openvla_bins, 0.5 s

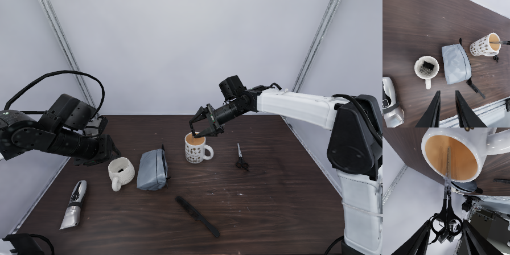R 15 4 596, -86 43 26, 32 87 -38, 54. L -242 87 511, 28 34 90, 94 -27 -19, 23. Camera 578, 0 -78 -63

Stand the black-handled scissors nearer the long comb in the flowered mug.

128 135 138 125 130 127 134 128 128 128 128 128 128 65
